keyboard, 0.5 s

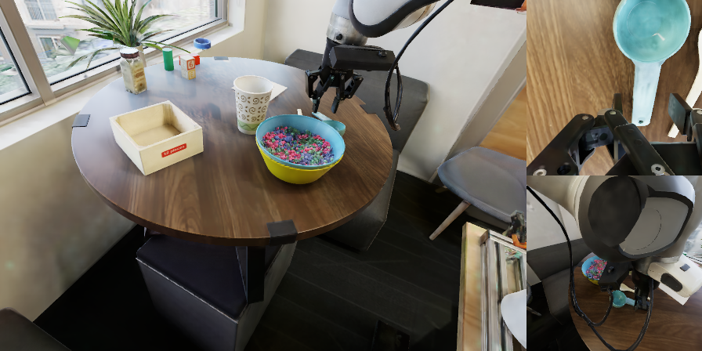R 192 352 659, -2 100 2, -98 -2 -18, 49. Camera 393, 7 67 74, 99 -10 0

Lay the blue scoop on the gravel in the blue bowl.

> f11 s1
